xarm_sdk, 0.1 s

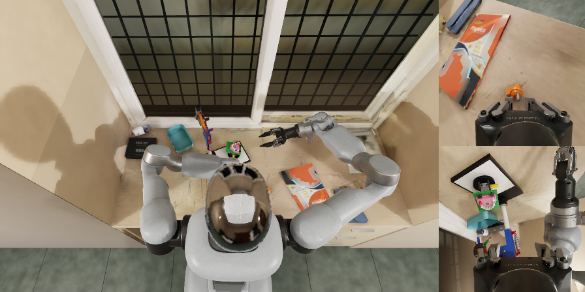R 492 -160 255, -6 91 -40, -97 4 22, 63. L 324 -191 23, -7 -64 -77, -65 61 -45, 23. Camera -151 26 1309, 50 2 -86, 0 -100 -2
right.set_servo_cartesian([492.5, -159.5, 255.0, 150.8, 62.6, -118.5])
right.set_gripper_position(528)
left.set_servo_cartesian([323.8, -191.1, 23.4, -149.8, -27.4, -148.3])
left.set_gripper_position(192)

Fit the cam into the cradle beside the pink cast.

right.set_gripper_position(530)
left.set_servo_cartesian([324.0, -192.0, 22.9, -149.8, -27.4, -148.3])
left.set_gripper_position(182)
